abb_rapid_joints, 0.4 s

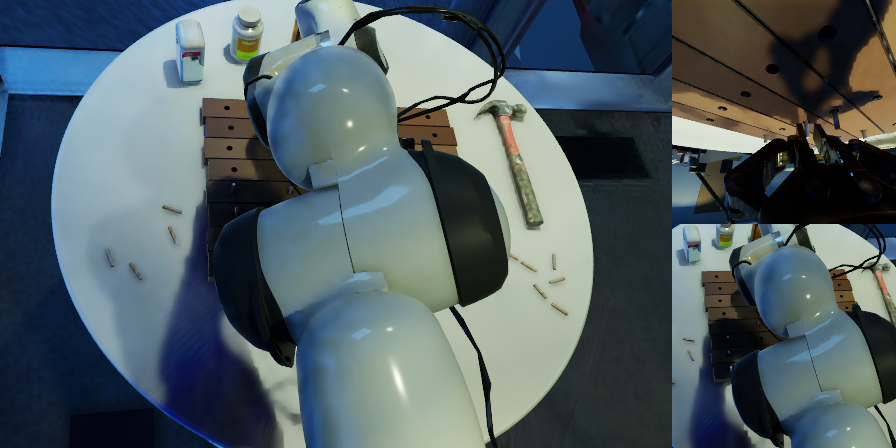R joints 20 62 -28 -73 -6 98 135, 603 -122 45, -48 -51 -71, 73 -68 0, 18. Camera 105 192 850, 48 -22 -85, -6 -98 21
MoveAbsJ [20.3,62.3,-28.2,-72.9,-5.9,98.4,134.5], vmax, fine, tool0;
g_MoveTo 17.9;

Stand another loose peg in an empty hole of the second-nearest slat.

MoveAbsJ [19.3,48.2,-28.9,-88.2,-3.9,108.7,130.5], vmax, fine, tool0;
